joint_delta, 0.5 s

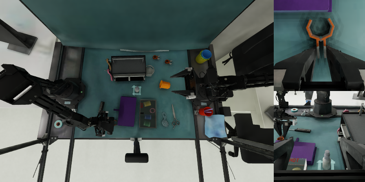R joints 1 -55 70 -2 -9 1, -8 -182 271, -3 99 -11, 100 3 2, 67. L joints -45 8 41 -152 -28 116, -214 184 17, -3 -34 -94, -100 8 0, 12. Camera -154 5 783, 21 -1 -98, 1 -100 1

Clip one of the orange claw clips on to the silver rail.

L506444498458457538488
